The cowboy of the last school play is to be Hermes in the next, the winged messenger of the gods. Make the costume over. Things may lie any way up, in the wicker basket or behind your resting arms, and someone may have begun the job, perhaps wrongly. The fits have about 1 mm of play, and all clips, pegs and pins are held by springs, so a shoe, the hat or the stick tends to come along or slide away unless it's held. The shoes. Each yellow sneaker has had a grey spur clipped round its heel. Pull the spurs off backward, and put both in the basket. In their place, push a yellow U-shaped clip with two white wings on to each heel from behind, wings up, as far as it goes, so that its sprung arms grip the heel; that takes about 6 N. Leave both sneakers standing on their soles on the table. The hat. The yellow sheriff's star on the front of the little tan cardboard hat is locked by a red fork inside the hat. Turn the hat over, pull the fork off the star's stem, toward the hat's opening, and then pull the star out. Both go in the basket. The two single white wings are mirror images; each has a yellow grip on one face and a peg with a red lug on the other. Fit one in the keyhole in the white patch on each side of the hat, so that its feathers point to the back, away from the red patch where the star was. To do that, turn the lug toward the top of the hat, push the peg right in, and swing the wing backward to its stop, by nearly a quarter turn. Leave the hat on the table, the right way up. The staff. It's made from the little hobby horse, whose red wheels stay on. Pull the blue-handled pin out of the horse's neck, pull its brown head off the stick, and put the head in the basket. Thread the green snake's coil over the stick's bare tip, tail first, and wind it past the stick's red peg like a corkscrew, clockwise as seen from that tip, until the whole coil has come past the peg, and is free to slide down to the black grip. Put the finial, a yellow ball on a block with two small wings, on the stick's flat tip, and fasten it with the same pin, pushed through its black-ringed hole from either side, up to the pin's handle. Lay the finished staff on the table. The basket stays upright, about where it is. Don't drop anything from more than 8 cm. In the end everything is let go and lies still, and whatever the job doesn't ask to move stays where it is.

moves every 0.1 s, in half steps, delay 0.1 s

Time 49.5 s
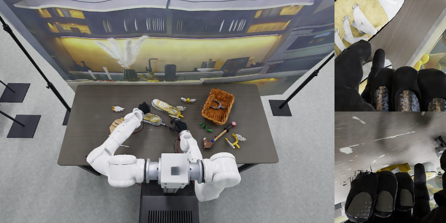C562 R515827393416550521471491405028e562777274 L463819420493599513533490594010e414759311

R493500504
hold
hold
hold
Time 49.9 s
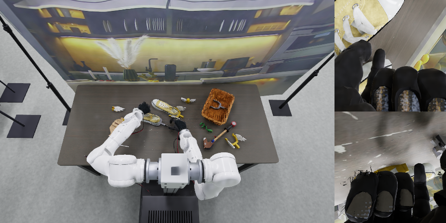C562 R514826394415549519473490404029e562778275 L463819420493599513533490594010e414759311

R483512503 L498512501
R469520507499500498500 L499522503
R474518506 L500522500
R478514506 L503516498
R480514505 L501514497
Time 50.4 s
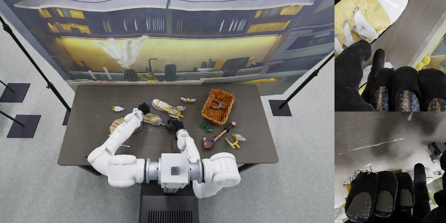C562 R510830395415550519473489404029e559778278 L462821420493599514533490594010e414760311

R479512503 L502514496
R486508504 L502514496
R489506504 L504516495
R489506504 L503516494
